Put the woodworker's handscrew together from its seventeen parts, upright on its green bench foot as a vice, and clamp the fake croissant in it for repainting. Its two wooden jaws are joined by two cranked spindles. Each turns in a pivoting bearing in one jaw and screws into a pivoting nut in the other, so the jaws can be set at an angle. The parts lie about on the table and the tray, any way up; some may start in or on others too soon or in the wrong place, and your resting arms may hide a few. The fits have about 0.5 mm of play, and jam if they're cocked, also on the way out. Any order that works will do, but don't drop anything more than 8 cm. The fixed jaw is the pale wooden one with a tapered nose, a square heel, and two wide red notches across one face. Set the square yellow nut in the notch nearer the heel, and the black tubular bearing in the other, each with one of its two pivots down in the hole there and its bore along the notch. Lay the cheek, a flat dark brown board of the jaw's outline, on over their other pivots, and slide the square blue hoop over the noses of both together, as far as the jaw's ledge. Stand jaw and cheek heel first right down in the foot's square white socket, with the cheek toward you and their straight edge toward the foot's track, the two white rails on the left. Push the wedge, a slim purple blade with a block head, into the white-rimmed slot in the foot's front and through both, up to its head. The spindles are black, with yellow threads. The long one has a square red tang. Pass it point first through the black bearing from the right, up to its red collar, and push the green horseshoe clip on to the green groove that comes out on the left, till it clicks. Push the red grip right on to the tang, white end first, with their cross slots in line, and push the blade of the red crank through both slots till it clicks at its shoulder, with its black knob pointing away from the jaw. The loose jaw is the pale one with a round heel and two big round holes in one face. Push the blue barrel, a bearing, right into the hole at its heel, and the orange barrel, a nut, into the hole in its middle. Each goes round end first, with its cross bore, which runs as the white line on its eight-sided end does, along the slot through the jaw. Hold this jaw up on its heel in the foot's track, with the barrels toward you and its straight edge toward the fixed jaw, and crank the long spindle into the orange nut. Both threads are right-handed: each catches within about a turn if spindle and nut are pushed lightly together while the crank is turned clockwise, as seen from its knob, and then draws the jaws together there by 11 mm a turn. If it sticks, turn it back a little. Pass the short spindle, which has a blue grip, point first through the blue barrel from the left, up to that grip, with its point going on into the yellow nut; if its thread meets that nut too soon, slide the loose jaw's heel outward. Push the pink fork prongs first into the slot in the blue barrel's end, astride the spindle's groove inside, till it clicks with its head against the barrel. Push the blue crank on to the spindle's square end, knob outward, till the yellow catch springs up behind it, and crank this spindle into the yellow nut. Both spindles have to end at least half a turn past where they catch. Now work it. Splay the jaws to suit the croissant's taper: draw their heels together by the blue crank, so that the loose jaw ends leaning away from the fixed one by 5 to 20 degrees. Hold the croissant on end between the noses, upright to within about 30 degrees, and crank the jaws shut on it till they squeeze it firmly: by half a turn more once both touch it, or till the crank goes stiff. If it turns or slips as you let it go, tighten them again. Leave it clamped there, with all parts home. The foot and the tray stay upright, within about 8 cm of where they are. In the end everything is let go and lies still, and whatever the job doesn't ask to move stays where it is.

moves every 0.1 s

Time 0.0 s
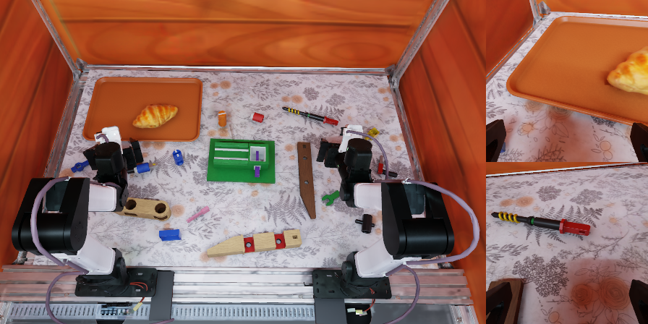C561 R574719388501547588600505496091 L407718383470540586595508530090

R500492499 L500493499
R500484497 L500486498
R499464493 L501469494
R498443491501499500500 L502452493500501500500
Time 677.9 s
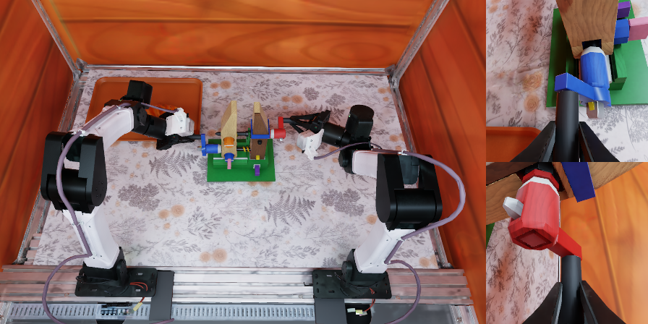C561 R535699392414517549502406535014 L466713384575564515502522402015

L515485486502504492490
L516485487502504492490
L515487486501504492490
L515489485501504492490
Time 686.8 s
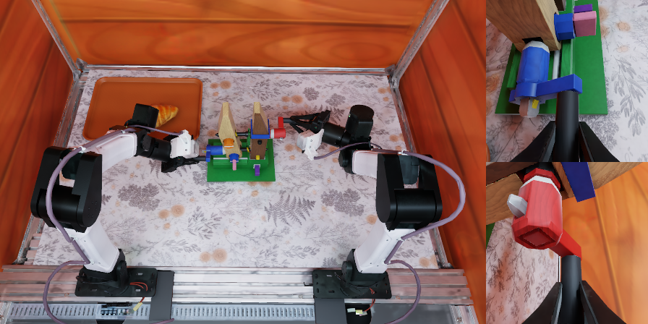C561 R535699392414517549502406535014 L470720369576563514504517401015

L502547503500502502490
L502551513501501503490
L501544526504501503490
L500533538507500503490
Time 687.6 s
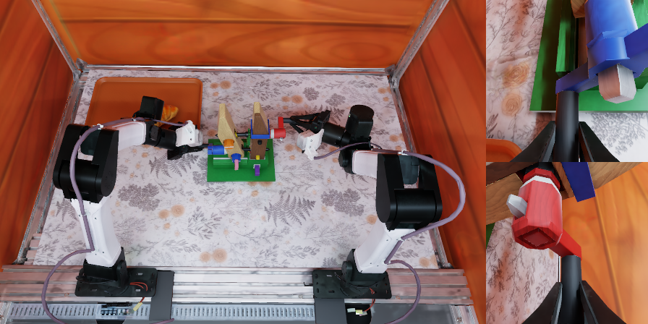C561 R535699392414517549502406535014 L471727387576562519505524403015

L503484527507502500490
L504478518504503500490
L506471515503502499490
L507470504502502498490
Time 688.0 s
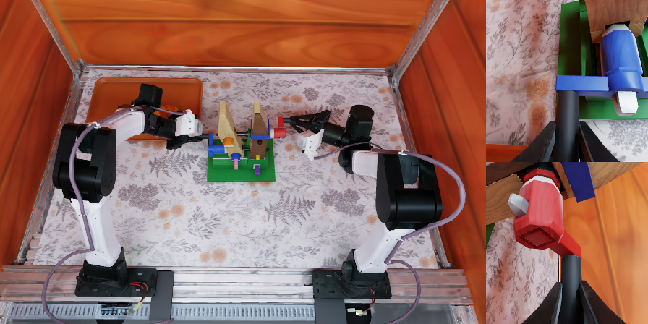C561 R535699392414517549502406535014 L472720390577562517502524403015

L508468496502502498490
L510466486503502497490
L511465476503502497490
L512476467501502497490
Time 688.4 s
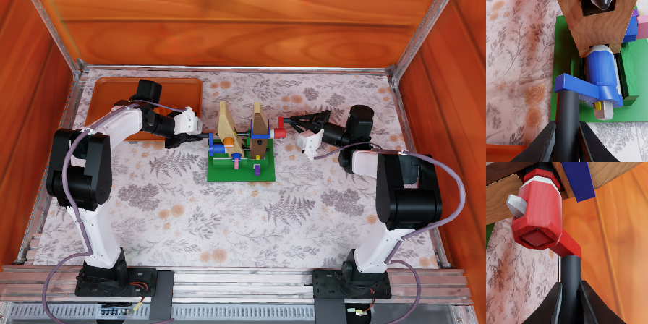C561 R535699392414517549502406535014 L472713385576563516502523403015

L512487460499502496490
L512501457496503496490
L511513454495504496490
L509514467496503496490
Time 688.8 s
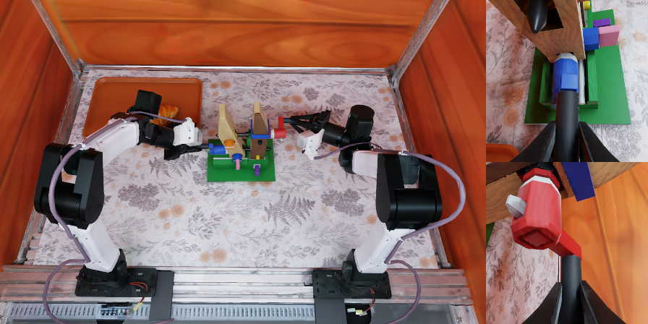C561 R536699392414517549502406535014 L473713375576563516503521402015

L508524469495504498490
L507531470493504499490
L506536470493504500490
L505529477495503500490
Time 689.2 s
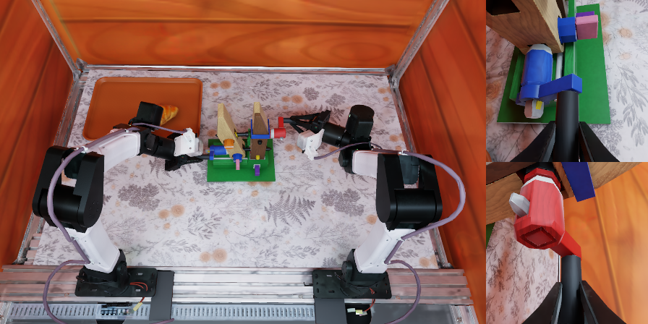C561 R536699392414517549502406535014 L473718370576563513504516401015

L504528485498503501490
L503530488498503501490
L502533489499502502490
L502525496501502502490
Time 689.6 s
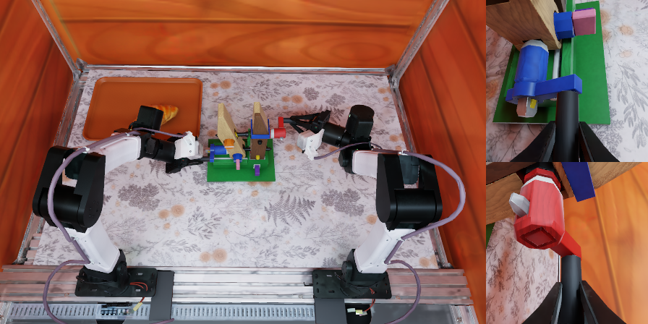C561 R536699392414517549502406535014 L473720370577562515504518402015

L501517504504501502490
L501516503503501502490
L501516503503501502490
L501516503503501502490
L501516503503501502490
L501516503503501502490
L501516503503501502490
L501516503503501502490
L501516503503501502490
L501512502
L500504501501500501490
L500500500500500500490
